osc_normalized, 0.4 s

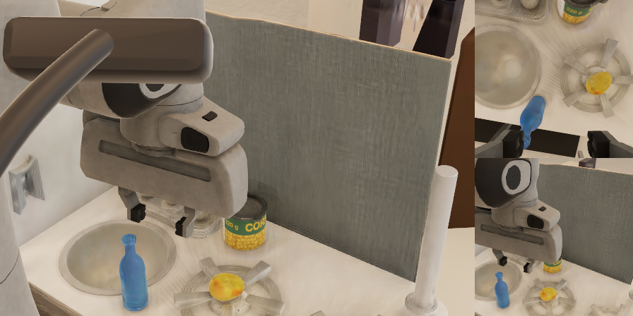R 270 36 131, -13 -2 -99, 17 -99 0, 51. Camera -170 -389 590, 69 49 -53, 58 -81 0

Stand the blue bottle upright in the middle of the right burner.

[-0.071, 0.104, -0.001, 0.000, 0.000, 0.000, -0.31]
